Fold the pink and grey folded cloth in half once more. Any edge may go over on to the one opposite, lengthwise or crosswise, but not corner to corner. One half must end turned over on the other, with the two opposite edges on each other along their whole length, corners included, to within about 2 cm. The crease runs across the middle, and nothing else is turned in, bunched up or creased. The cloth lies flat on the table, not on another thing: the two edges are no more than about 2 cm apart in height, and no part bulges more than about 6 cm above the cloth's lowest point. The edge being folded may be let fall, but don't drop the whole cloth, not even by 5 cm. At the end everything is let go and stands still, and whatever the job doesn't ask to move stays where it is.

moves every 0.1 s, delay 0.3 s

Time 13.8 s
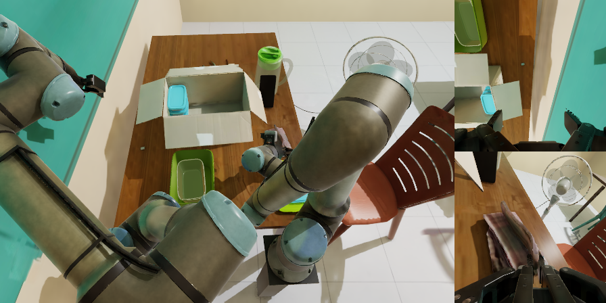C555 R558725410549564559587462468010 L399630390495588548400499491088

R499503499500499497491
R499503499500499497491
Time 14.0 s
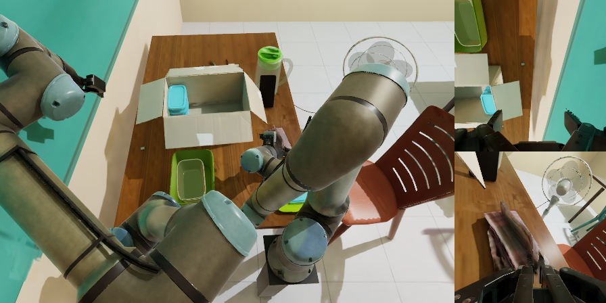C555 R558726410550563559587461469010 L399630390495588548400499491088

R499503500500499497491
R499503500
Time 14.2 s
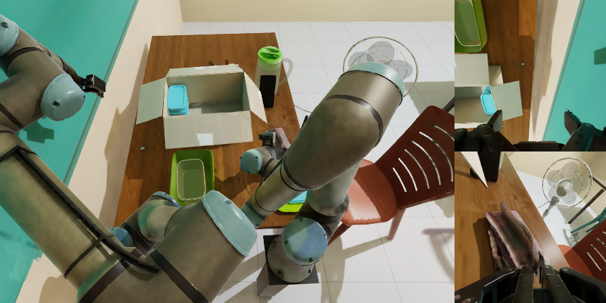C555 R557726410550563560586460469010 L399630390495588548400499491088

R500503499499499497491
R498502499
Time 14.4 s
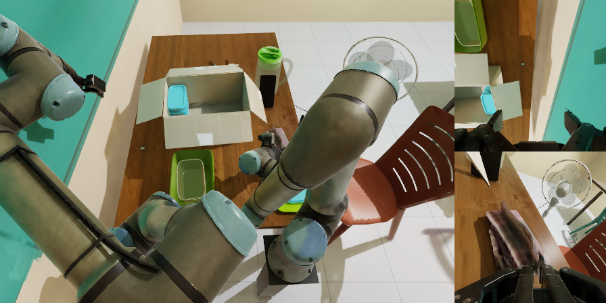C555 R557727410551562560586459470010 L399630390495588548400499491088

R499503499500498497491
R499503500
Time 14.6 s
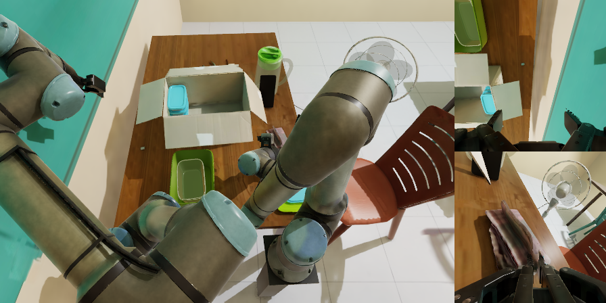C555 R557727410551561560585457470010 L399630390495588548400499491088

hold
hold
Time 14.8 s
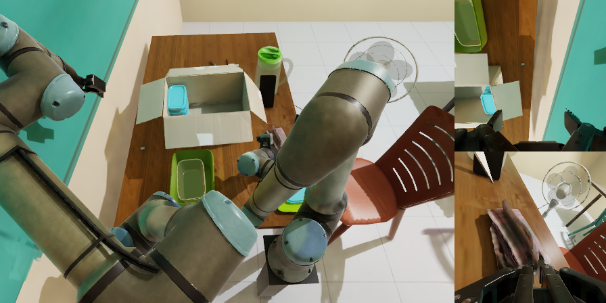C555 R557727409552561560585456471010 L399630390495588548400499491088

hold
hold
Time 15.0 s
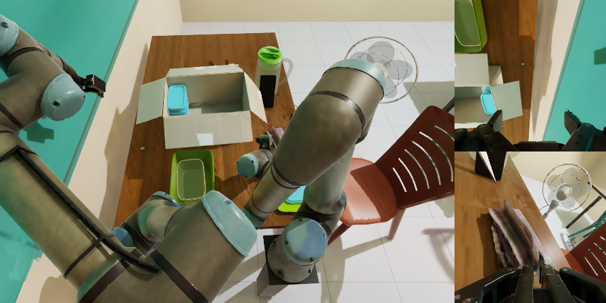C555 R556728409552560561585455472010 L399630390495588548400499491088

R500500498499500499517
R499499497499500499517
R495496494497500502517
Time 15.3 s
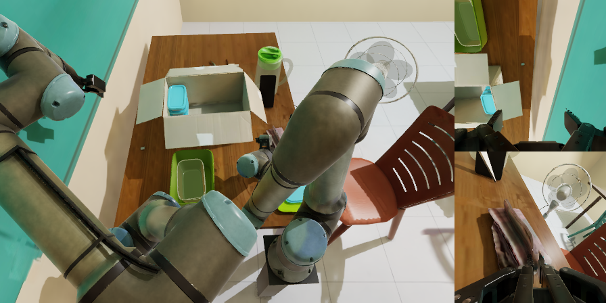C555 R556728409552560561585455472010 L399630390495588548400499491088

R491494491496500504507
R492494492496500504500
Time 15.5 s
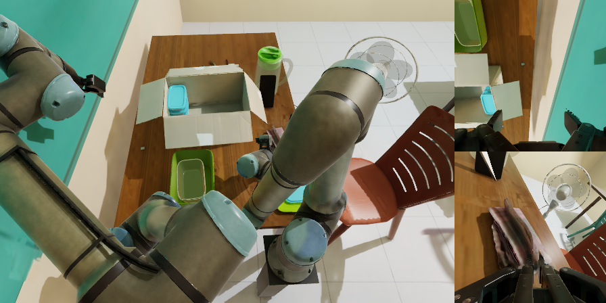C555 R557728409552560561584454472015 L399630390495588548400499491088

R493492493496500504505
R494490494495501505500
